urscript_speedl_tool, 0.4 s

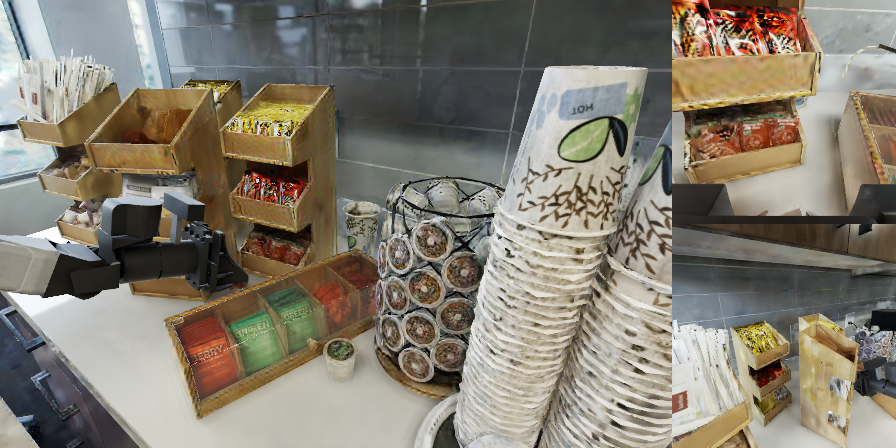R -187 364 556, 69 29 66, 70 -4 -71, 30. Camera 440, -1 43 90, 100 2 0

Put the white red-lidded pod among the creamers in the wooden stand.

speedl(in_tool([0.011, -0.048, -0.120, 0.44, 0.10, -0.04]), a=5)
rq_move(175)
